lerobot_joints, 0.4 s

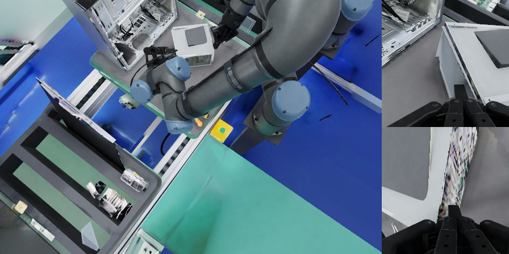R joints -33 -99 -140 -3 95 92, 348 118 174, 17 44 -88, -52 -72 -46, 0. L joints -44 -106 -125 -74 45 115, 461 253 168, 22 -78 -59, -85 -45 27, 0. Camera 100 626 1044, 15 -19 -97, -81 -58 -1
{"right_j1.pos": -32.6, "right_j2.pos": -99.0, "right_j3.pos": -139.9, "right_j4.pos": -3.1, "right_j5.pos": 95.3, "right_j6.pos": 92.2, "right_grip.pos": 0, "left_j1.pos": -43.7, "left_j2.pos": -105.8, "left_j3.pos": -125.4, "left_j4.pos": -73.6, "left_j5.pos": 45.4, "left_j6.pos": 114.5, "left_grip.pos": 0}

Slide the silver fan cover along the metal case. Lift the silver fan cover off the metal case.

{"right_j1.pos": -32.5, "right_j2.pos": -104.4, "right_j3.pos": -140.6, "right_j4.pos": 9.9, "right_j5.pos": 90.7, "right_j6.pos": 73.3, "right_grip.pos": 0, "left_j1.pos": -36.1, "left_j2.pos": -102.3, "left_j3.pos": -133.1, "left_j4.pos": -65.1, "left_j5.pos": 41.3, "left_j6.pos": 106.1, "left_grip.pos": 0}
